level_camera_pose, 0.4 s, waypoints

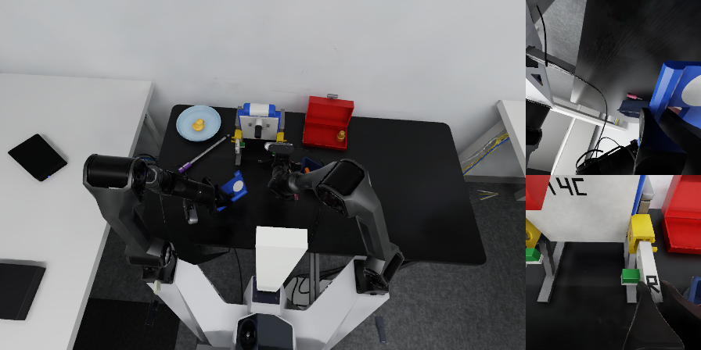R 74 879 532, 6 58 81, 100 0 -7, 13. L -98 869 360, 74 67 6, -31 26 92, 14. Camera 988, 2 89 46, 100 -2 0
R518720383506558581600500493013 L475717340574567506469526592014

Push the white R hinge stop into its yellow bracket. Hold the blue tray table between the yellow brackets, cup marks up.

R518720383505559581600500494005 L475717340574567505469527591000
